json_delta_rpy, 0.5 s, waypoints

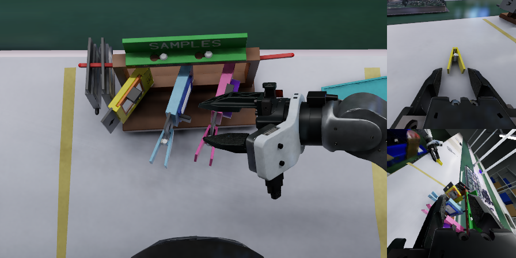R 241 -10 191, 9 94 -32, 77 13 62, 39. L 148 408 9, 84 -23 -49, -25 -97 2, 49. Camera 87 5 847, 22 1 -98, 0 -100 -1

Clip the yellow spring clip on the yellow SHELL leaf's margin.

{"right": {"position": {"x": 0.0, "y": -0.1, "z": 0.1}, "rotation": {"roll": -0.1, "pitch": 0.0, "yaw": 0.1}, "grip": 0.49}, "left": {"position": {"x": 1.0, "y": 0.3, "z": 0.0}, "rotation": {"roll": 0.4, "pitch": 0.0, "yaw": 0.1}, "grip": 0.00}}
